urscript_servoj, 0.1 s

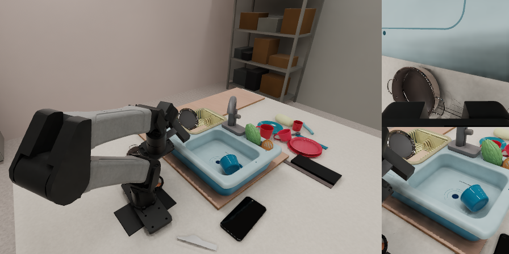R joints 30 37 18 -47 -18 27, 65 120 34, 17 46 -87, 15 -89 -44, 12. Camera -133 -405 508, 51 69 -51, 80 -59 0
servoj([0.5201, 0.6533, 0.3151, -0.8244, -0.3165, 0.4779])
rq_move(213)

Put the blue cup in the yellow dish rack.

servoj([0.5309, 0.6601, 0.3352, -0.8417, -0.3006, 0.4836])
rq_move(211)
